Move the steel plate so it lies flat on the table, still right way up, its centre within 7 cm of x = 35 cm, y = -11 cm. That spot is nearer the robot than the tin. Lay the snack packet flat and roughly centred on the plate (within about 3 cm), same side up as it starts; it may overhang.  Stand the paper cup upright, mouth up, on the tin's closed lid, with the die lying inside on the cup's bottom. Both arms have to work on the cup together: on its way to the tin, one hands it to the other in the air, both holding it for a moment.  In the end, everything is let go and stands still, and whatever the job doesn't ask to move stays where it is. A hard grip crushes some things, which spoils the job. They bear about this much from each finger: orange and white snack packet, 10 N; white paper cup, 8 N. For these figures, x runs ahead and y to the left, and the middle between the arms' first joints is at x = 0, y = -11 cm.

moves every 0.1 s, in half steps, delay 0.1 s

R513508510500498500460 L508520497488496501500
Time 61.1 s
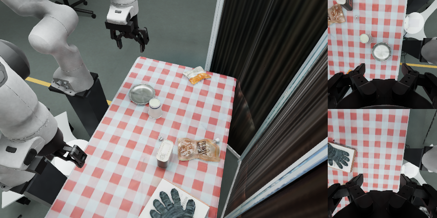C555 R433644308503600499403503525085e317562339 L467646427500600498403500525085e354562460

R525516523500494500460 L516540495477492500500
R548532544500490500463 L528572494463488501500
R560540552501490502472 L531584491457486500500
R572546561501490502480 L534588489453486501500
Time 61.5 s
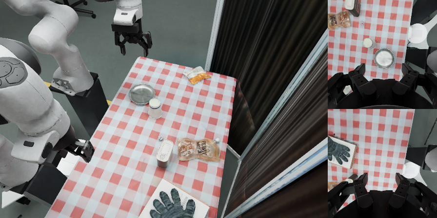C555 R441649316503600500402503519056e324560337 L471658426500597475401504516085e360560462

R576546563500490500489 L536586488454486499500
R575546566500488500500 L536586485454484499500
R572546566498488501500 L538588484453484498500
R574546564501490502500 L537586477453484498500
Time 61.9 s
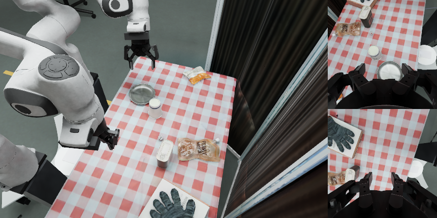C555 R456660329502600500400502510045e342555335 L478676423505583445400507502085e379557463

R576546563500490500500 L538582471454484499500
R576546563500490500500 L537576457454486499500
R576546563498488501500 L537572452453486498500
R576548563500488503500 L531560454455484497500
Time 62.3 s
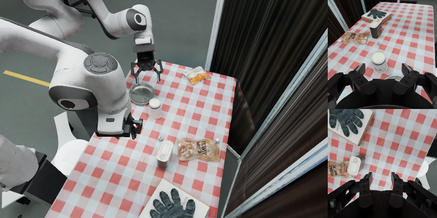C555 R471669343502600500400502501045e362556333 L484692415512560421401504488085e407558452

R576548563498490501500 L523548457456484498500
R573550560500490500500 L515526471462486499500
R570554562500490500500 L511518482469488499500
R564568552500490500500 L508506491486494498500
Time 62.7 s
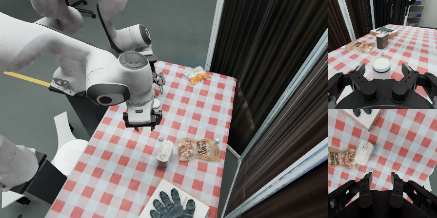C555 R485680357501600501400501493045e383561334 L487699408521536409403500477085e428567436

R559580545498488501500 L505502496
R543588533498488501500 L504498499
R533586523498490501500
R518572511500490500500
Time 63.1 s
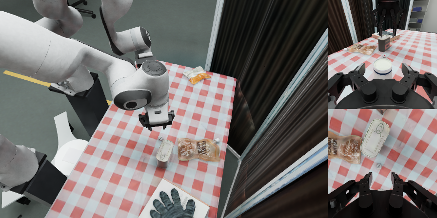C555 R494698365500600500401500484045e399570334 L487699407522535409403500477085e431569436

R512562506500488500500
R506540501499490498500
R504528499499492498500
R503512498
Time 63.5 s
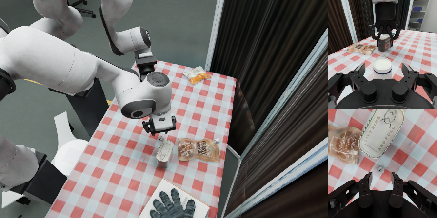C555 R495708366500600500403500477045e405575335 L487699408522535409403500477085e431569436

R502504499
hold
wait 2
R503514500500508500500 L505508484
R502528503500514500500 L510514467
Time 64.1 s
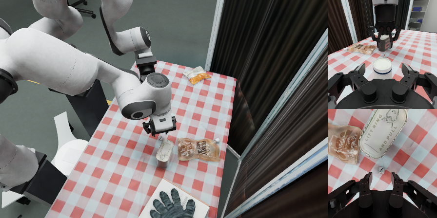C555 R495709366500600500402500479045e407576335 L487699407522535409403500477085e431569434

R502538503500510500500 L517522447
R504536505 L518526441
R503530500 L515520454
R503532500 L513516468
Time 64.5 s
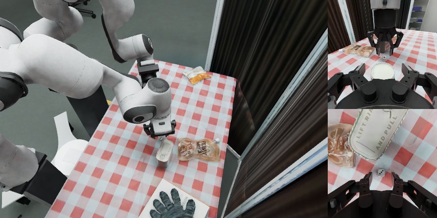C555 R496716366500600500401500483045e410579336 L490703396521535409403500478085e433572430

R502526499500502500460 L508508484500498500464
R503516500500502500460 L506506491500498500464
R504502499500500500460 L502504496500500500468
R501498502500500500467 L502502499499500498477
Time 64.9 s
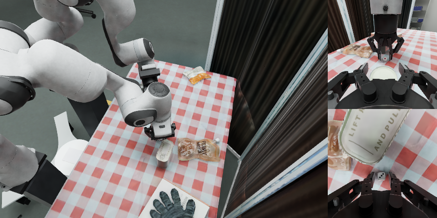C555 R496719366500600501401500484025e412581336 L491704394521535409403500477062e434573428

R500500500498500501475 L502502499499500498487
R499500498498500501483
R499500498500500500484
R500502500500500500484
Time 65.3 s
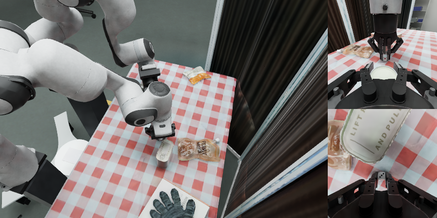C555 R496719366499600500401499483016e412581336 L491704394521534409403500477049e434573428

hold
hold
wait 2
R499480498 L500484500
R498458497 L500466500
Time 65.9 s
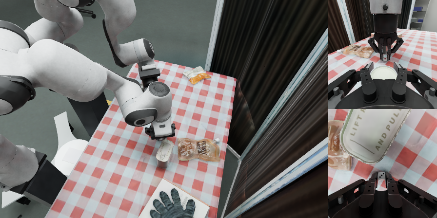C555 R496719366499600500401499483016e410580335 L491704394522534409403501477049e433572429

R489434488509506496490 L501448494496494515500
R478428481520514493490 L500444490493490530500
R474434472528518491490 L502450483491486542500
R476438475533520490490 L504452482489484548500
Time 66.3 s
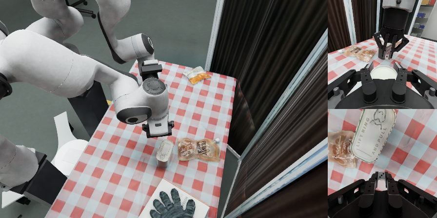C555 R493705362504599511400505493016e402572331 L492694392522534409407480470049e426566434

R477436483534520489490 L505452481489482548500
R473434481534520489490 L503452480489482548500
R474434479532520489490 L505456476489482551500
R476434478533520487490 L505456474487482550500
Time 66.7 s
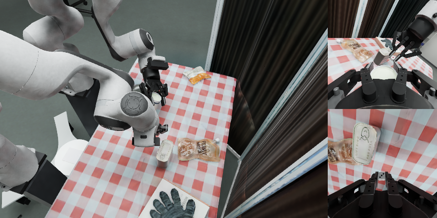C555 R489692358515593533401512511016e389564326 L494685387522534409426445462049e419562438

R475436477533520487490 L508460471489482548500
R472436476533520487490 L510462470489482548500
R472434473532520489490 L512464463487482550500
R471436475532520489490 L513466465487482550500
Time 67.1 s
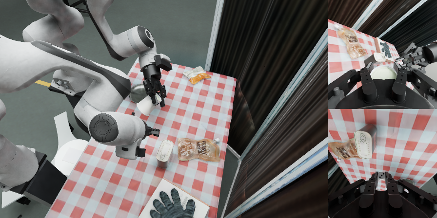C555 R485678353529582550406515530016e375558329 L496678381522534408457419460049e414560440

R471440472532520489490 L512470463489482548500
R471442469532522489490 L514470462489482548500
R470442467532522489490 L514472459489482551500
R469442469530520487490 L514476459489482551500
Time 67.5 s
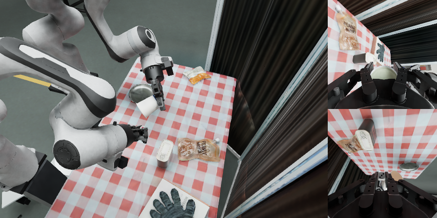C555 R479666346543566562413512548016e362555336 L499673373521534408496407464049e412559439

R474438472530520487490 L516480458489480548500
R478438474532522489490 L515484456489480548500
R507460502532522489490 L516488455489482548500
R529486528532522489490 L519488455489482548500
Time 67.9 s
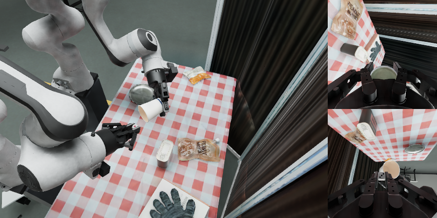C555 R476653342558546567423506563016e355555340 L501670364522534408535410475049e412559437

R536508538524518492490 L516490468490484540500
R526510521517516492490 L509492476493488533500
R511500502508508494490 L504494492495494516500
L504496499
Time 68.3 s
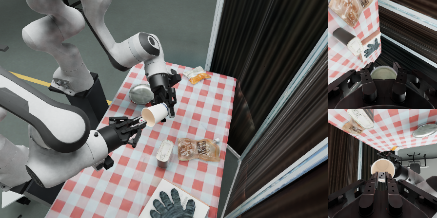C555 R482655347567534566430500571016e357555338 L504669358522534408557419483049e413560434

hold
hold
L500496500
L500496500
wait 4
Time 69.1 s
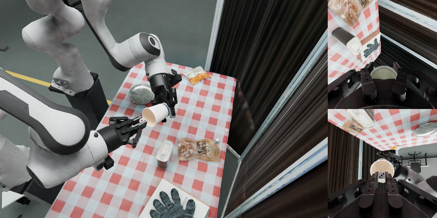C555 R481655347567534566430500571016e358555337 L504669358522534408557419484049e413560434

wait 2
R509504508
R519510518
R529516528
R533518530
R528514524
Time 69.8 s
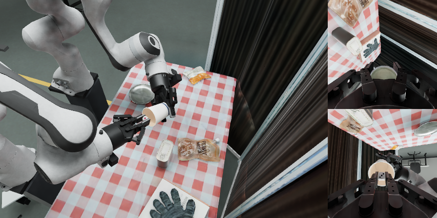C555 R485657352566534567429500570016e361555335 L504668358522534408557419484049e413560434

R522510516
R514506509
R509504506
R505502504500502500514
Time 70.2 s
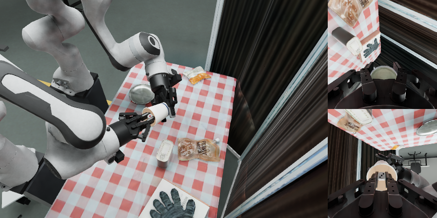C555 R488658354567534567429500571016e365555333 L504668358522534408557419484049e413560434

R504504505500502500507
R502504503500500500507
R502504503
R494498492
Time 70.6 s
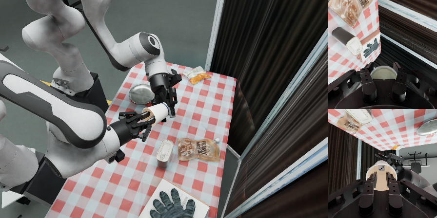C555 R488659354567533567429500571023e364555334 L504668358522534408557419484049e413560434

R485492484
R479488479
R478490481
R488494491501500502540
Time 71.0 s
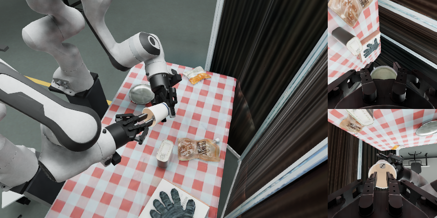C555 R485657351567534566429500571023e362555335 L504668358522534408557419484049e413560434

R494498495501500502540
R497498500500500500540
R497500500500500500540
R498500501500500500540
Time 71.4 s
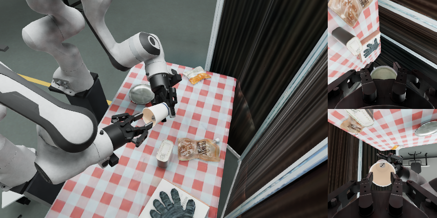C555 R484657350567534566430500571050e361555335 L504668358522534408557419484049e413560434

R498500501500500500535
R498500501500500500527
R498500501500500500519
R500500500500500500510
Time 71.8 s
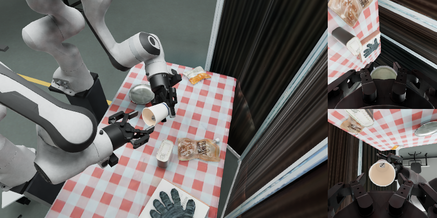C555 R484657350567534566430500571083e360555336 L504668358522534408557419484049e413560434

hold
hold
hold
R511504512
R521510521
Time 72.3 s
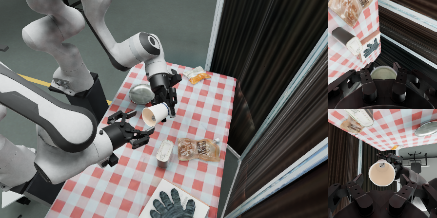C555 R484656350567533566429500571085e362555335 L504668358522534408557419484049e413560434

R533518533
R538522534
R533518527
R526512521
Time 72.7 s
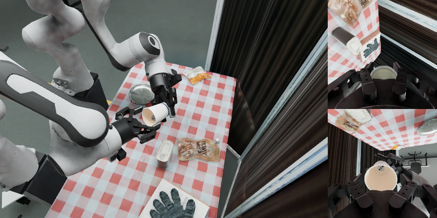C555 R491660357567534567429500571085e367556332 L504668358522534408557419484049e413560434

R513506510500502500481
R508504507500502500481
R504504502500500500484
R503504500500500500493
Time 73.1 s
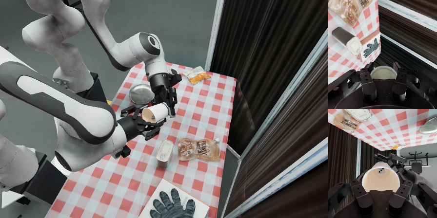C555 R493661359567533566430500571066e370556331 L504668358522534408557419484049e413560434

hold
hold
hold
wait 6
L498500501500500500531
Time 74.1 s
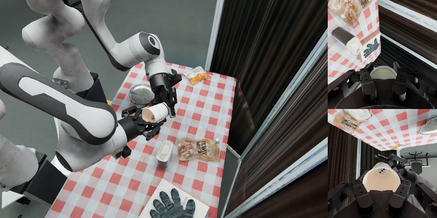C555 R493661359567533566430500571066e370556331 L504668358522534408557419484049e413560435

L500500503500500500531
R490496490489496508500 L496494515503504498528
R480492477476492515500 L493490528506510495519
R488494464464486525500 L487482555511516492510
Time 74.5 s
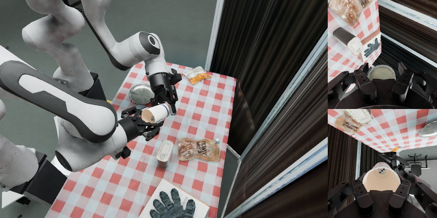C555 R491661356563542565428502569066e369556331 L503668361519536409554418480080e412559437

R500504460459482529500 L482480572512518489500
R521524461454482532500 L477490595510520490500
R533530467456484531500 L472506609510520490500
R535534476456484531500 L472532612513520490460
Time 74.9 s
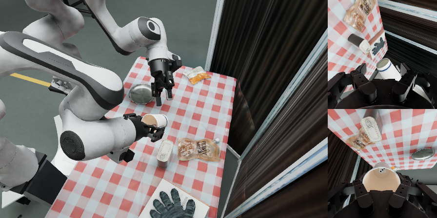C555 R494664349544573553419507558066e370557331 L499666379510542410544417466080e408557444

R527534479459484529500 L471540605512520489460
R517524480472490519500 L484526555505512494460
R517528482469490521500 L488530560506512495460
R512536483463486523500 L482542576510518490460
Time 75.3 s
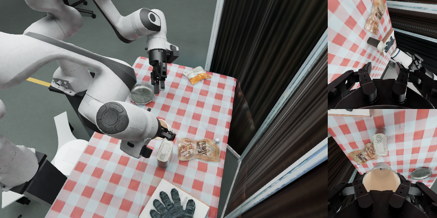C555 R498670345528589537412507548066e379559326 L494672395503548412534417456048e409557448

R512530486469492521500 L488532567506512495468
R513534488469492521500 L486528568504510495478
R503542480459486526500 L482540572512518489488
R506542488458488527500 L475556607514520489500
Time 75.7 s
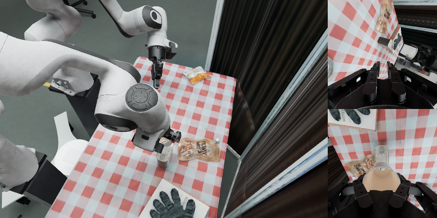C555 R500678342508599513407503537066e388563324 L491681410497554416523419447016e413559448

R509532498469490519500 L476550614510520490500
R499510488483496510500 L479546601510520490500
R497498490492500503500 L479550599510520490500
R496496495 L476552601512520489500
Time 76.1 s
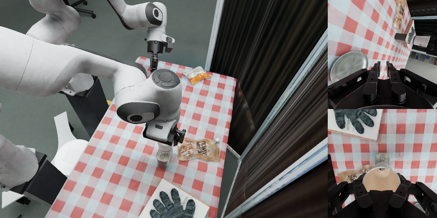C555 R501682343500600500406500533066e395567324 L486692433490561422508422438016e421562449

R496500495 L477550603512520489500
R496500495 L478554587512520489500
R495500496 L477564573510520490500
R498498497 L479566529511520492500
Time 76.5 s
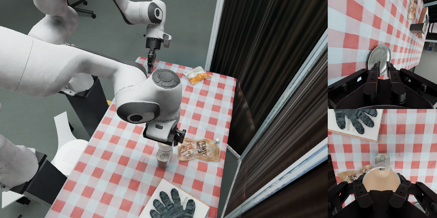C555 R501682342500600500406500533066e395567325 L480703452484569429492428431016e429566449

L485562496513520490500
L493542478510516490500
L494530482508510491500
L495514496504504495500
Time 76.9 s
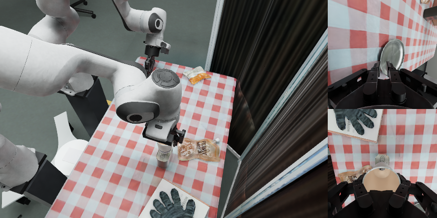C555 R501682342500600500406500533066e395567325 L477712450481575437479434428016e433569446

L502504499
hold
hold
hold
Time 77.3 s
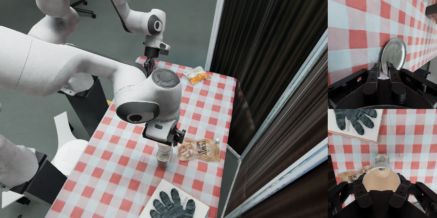C555 R501682342500600500406500533066e395567325 L478713450481576437479435428016e434569445

hold
R500512500 L498510494
R500522500 L496520488
R500530500 L494528485
R500530500 L495528486
R500520500 L498518491
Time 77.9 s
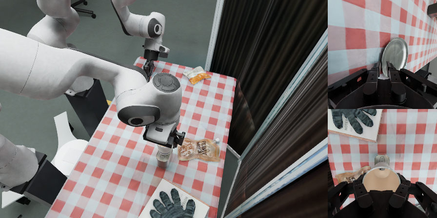C555 R501687342499600500406499533066e397568324 L476717447481575437479434428016e435571445

R500514500 L499512496
R502508499 L500508500500500500484
R500506500 L500506503500500500484
R500504500500500500519 L500504503500500500487
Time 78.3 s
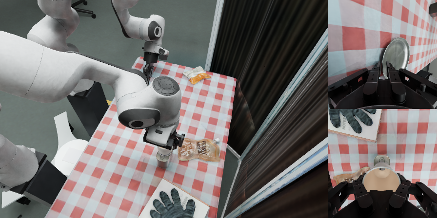C555 R501689342499600500406499533066e398569324 L476718447481575437479434428005e437572444

R500502500500500500519 L501502502500500500495
R502502499499502498516 L503502500500502500495
R502502499499500498508 L503502500500502500495
R500482500 L501492502
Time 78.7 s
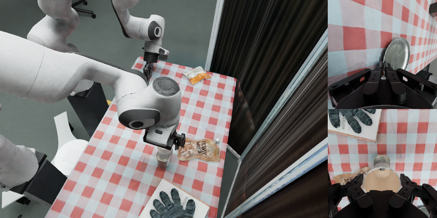C555 R501689342500600500406500533085e397569324 L476719447481575437478434428005e436571444

R498464501 L498478501
R497436500 L498456501
R498426501 L497442500
R498442501 L496450501
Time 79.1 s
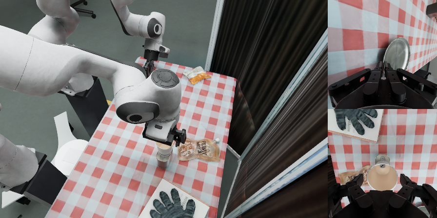C555 R501678342500600499406500533085e394567325 L477712447481575437478434428005e432569446

R498464501 L494466499
R497490500 L496486498
L498494497
hold
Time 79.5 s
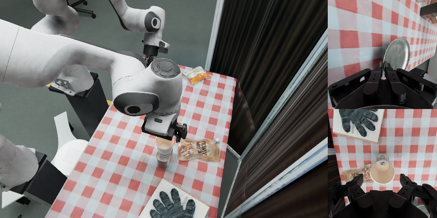C555 R501674342500600499406500533085e391565326 L477708447481575437478434428005e427565447

hold
hold
hold
hold
hold
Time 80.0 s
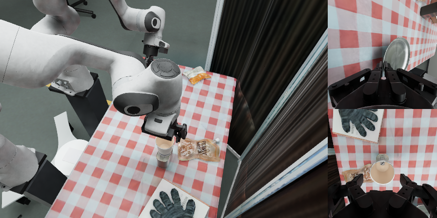C555 R501674342500600499406500533085e391565326 L476707447480575437478434428005e427565447

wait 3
L495500481500502500495
L493500460500506500495
L487502427502510499495
L487504410502512499495
L481502392500512500495
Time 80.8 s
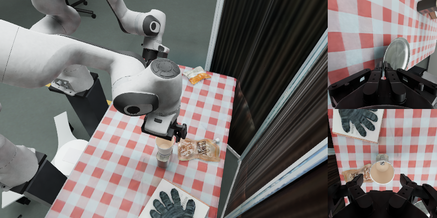C555 R501674342500600500406500533085e391565326 L473707434476575439473434430005e424563444

L480502385500510500495
L481502382500510497495
L479502380500512497495
L479502383502512499495
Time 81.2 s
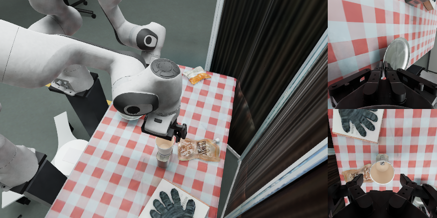C555 R501674342500600500406500533085e391565326 L468707409470575441466434433005e420562439

L483502385502510499495
L486508395500510500495
L488514408500510500495
L494536439500512500495
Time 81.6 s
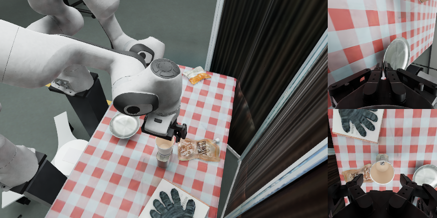C555 R501674342500600500406500533085e391565326 L464708387465575444460434436005e420564431

L497550457500512500495
L501550482500510500495
L503542490499508498495
L505522496
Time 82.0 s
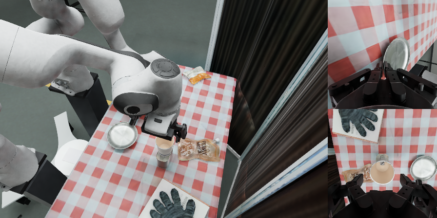C555 R501674342500600500406500533085e391565326 L463717382460576448455435439005e425569424

L503516498
L503510498
L502506496
L500504497
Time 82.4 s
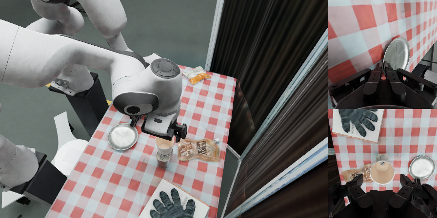C555 R501674342500600500406500533085e391565326 L463718382460575448455434440005e427570423

L502504499
L502504499
hold
hold
hold
